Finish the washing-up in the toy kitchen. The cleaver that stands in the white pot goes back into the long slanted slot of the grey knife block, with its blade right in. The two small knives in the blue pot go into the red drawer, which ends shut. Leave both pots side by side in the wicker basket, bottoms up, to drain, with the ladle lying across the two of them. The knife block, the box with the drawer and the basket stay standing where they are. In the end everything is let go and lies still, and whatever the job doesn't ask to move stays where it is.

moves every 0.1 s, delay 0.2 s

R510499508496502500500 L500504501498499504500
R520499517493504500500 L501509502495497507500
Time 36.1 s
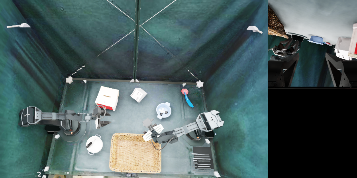C565 R536811320482585550420517442055 L470804334592538506484523596055

R526496525489507502475 L502511503494496509500
R529496527488508502475 L504508503494495510500
R529496526488508502486 L504507504494494510500
R529496526488508503500 L503506505494494510487
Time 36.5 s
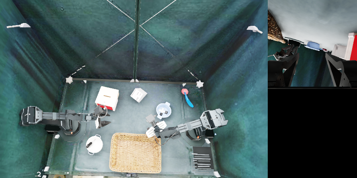C565 R544812327485590542418512445032 L469810335587549507477528593055

R530497526488508503500 L502506506494493509487
R529497525488508502500 L502505506496493509492
R530498525488509502500 L501505506496492510500
R530498525488509502500 L501504506496491510500
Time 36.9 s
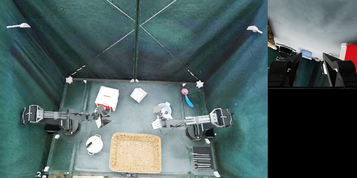C565 R555811337487594530413504451031 L468814337579561510465531588043

R526498522489508502500 L501503506496492508500
R525498522489508502500 L500502507497491508500
R528499523488508501500 L499501509497489509500
R523498520490507501500 L499500507498491508500
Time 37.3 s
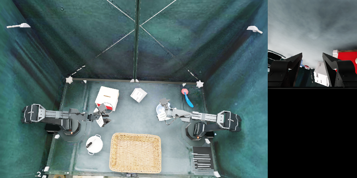C565 R566811345488598518409496458031 L466818339569571515450531581042

R524499521490508501500 L498499508499491508500
R525498521488507502500 L498498510499489508500
R522498521490508502500 L498498509500490507500
R519497520491508502500 L497497510500488508500
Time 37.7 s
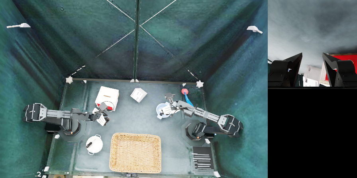C565 R576811353489599506407491465031 L463820342557579521436527573042

R516496519492506502500 L495496511500486509500
R510496514495504502500 L493493513502484509500
R502496509498503502500 L493491513503483509500
R496496504 L492490514503482508500
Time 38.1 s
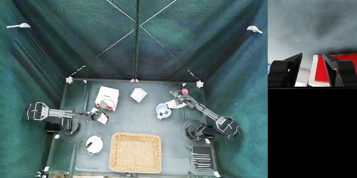C565 R584811359488599497404488474031 L459821346543585529422519559042

R495497503 L491489514504483507500
R496498503 L496490510504488504500
R496497503 L497490508504490503500
R496497503 L498489508504491503500
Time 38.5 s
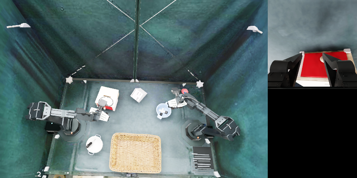C565 R584811359488599497404488474031 L454819350529588539411510544042

R497498502 L498489507503491503500
L499489506503492502500
L500491505502495501500
L501492504503496500500
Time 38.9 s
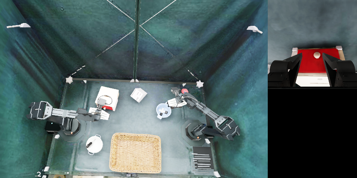C565 R583810359487599497404487474031 L451817352519587545405504532042

L501491505503495500500
L500490505504494501500
L501491504503495500500
L503493503502498500500
